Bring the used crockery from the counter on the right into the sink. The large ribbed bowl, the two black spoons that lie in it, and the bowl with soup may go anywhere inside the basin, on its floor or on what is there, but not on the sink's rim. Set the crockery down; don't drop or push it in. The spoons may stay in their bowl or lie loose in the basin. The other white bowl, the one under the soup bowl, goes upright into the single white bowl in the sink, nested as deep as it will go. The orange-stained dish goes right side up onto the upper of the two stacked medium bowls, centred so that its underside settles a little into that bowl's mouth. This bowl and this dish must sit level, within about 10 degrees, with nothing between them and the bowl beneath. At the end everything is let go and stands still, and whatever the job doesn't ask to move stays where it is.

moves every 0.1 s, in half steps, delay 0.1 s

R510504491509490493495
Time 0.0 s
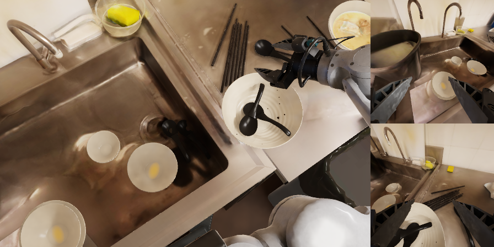C572 R547695359435558549560501580079e621661256 L389697234487560579599500516079e457654134

R518506482520478484495
R528510479522476483492
R530510480522478483495
R530510480522478483493
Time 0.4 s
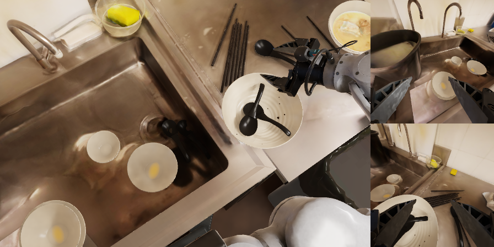C572 R550697356433558546546483587071e621660253 L389697234487560579599500516079e457654134

R526508479522478483495
R528510479522478483492
R526510479522476483494
R527510481522478483492
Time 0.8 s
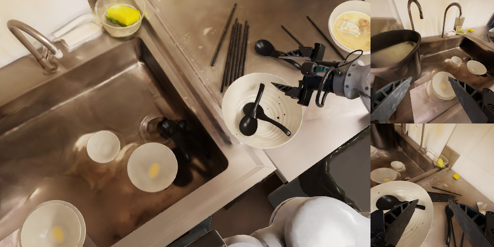C572 R555698351432559544526463589061e621659249 L389697234487560579599500516079e457654134

R527508481522478483495
R528510479522476483492
R528510479524476484494
R528510479522478483492
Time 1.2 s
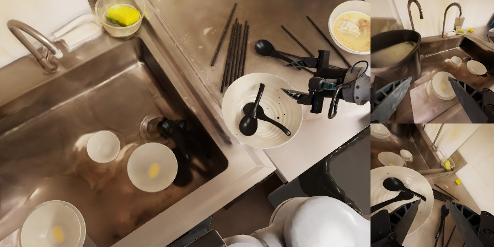C572 R560700347431560542504445584051e621659245 L389697234487560579599500516079e457654134

R528510479522478483495
R527508481524478484493
R527510481521478485495
R526510480521476485495
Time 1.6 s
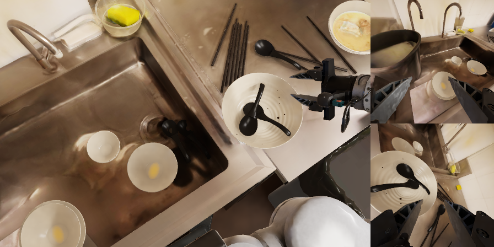C572 R565702342432561540482433572042e620660240 L389697234487560579599500516079e457654134

R525510482524476484500
R525510482524478484500
R523510481524478484500
R523512481523478486500
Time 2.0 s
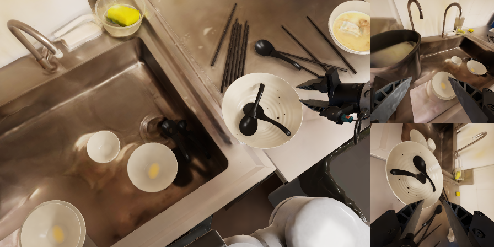C572 R570705338432563538460426554039e618663237 L389697234487560579599500516079e457654134

R522512483523478486500
R522514483524478484500
R520514484523476486500
R510506491513486495500
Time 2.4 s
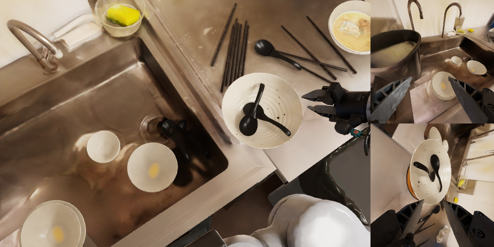C572 R574707335434564538444424532039e617667234 L389697234487560579599500516079e457654134

R513520479509482489500e511396500
R516526478511482485500e504430500
R512522481510486487500
R508512490505494493500
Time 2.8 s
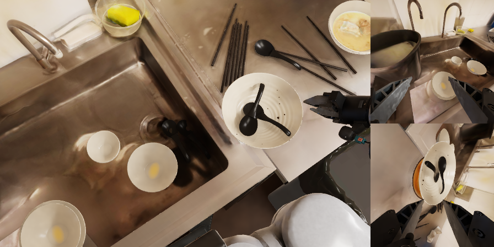C572 R576710332434566537435426517039e618653233 L389697234487560579599500516079e457654134

R502506494505494498500e500482500
R502508494507492494500e501480503
R505514493505492493500
R502510494507492494500
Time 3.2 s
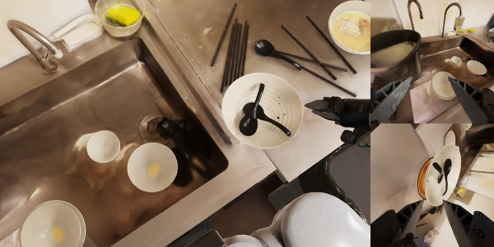C572 R577712331435567536431428510039e618650233 L389697234487560579599500516079e457654134

R502508496508492497500e500486500
R502506496508492497500e500470504
R505510493502496496500
R503504497
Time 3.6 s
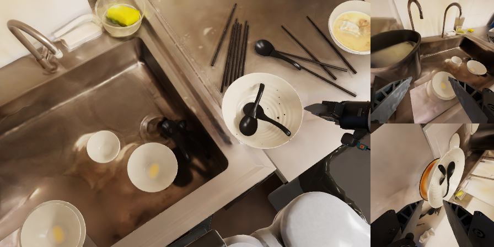C572 R577714331435567536429430502039e618649233 L389697234487560579599500516079e457654134

hold
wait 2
R503506497
R507510494
R495520502e503468519
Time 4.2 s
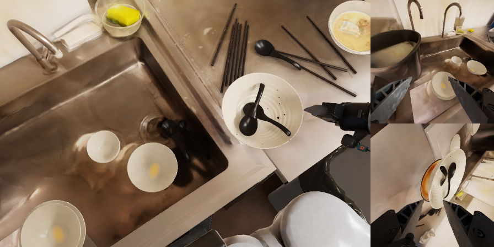C572 R578715330435567536429430502039e618648233 L389697234487560579599500516079e457654134

R483526510e507458535
R478534502494498498500
R477526503
R481518505
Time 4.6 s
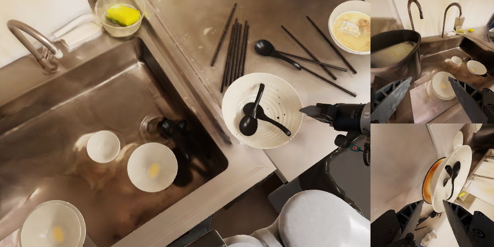C572 R576720332436567537429430502039e619643237 L389697234487560579599500516079e457654134

R483512504e502476527
R485510505e502472527
R490514498
R489508500
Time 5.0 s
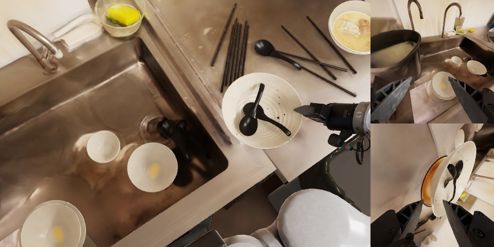C572 R573722333435567537429430502039e619641241 L389697234487560579599500516079e457654134

R490508502
R490508502
R490506502e500490515
R495502502e499488513
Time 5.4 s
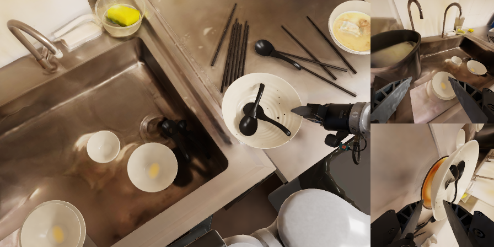C572 R572724333435567536429430502039e620641243 L389697234487560579599500516079e457654134

R496502498
hold
hold
hold
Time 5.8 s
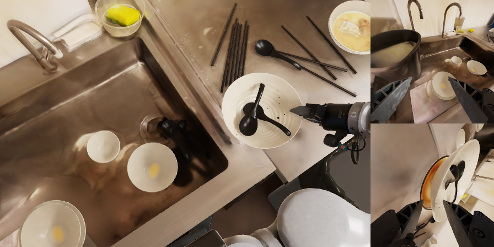C572 R572724333435567536429430502039e620640244 L389697234487560579599500516079e457654134

R497500501500500500462
R498500499500500500462
R498500499500498500477
hold
